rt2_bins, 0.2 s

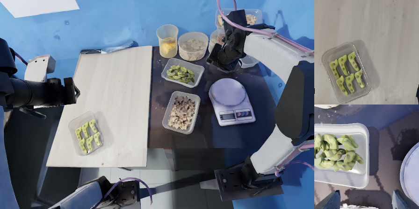R 429 -222 146, 40 15 -90, -49 -80 -35, 44. L 273 297 318, 48 1 -88, 0 -100 -1, 90. Camera -2 1 703, 46 5 -89, -11 -99 -11

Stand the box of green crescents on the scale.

0 129 129 124 128 128 128 128 128 128 128 128 128 128 0
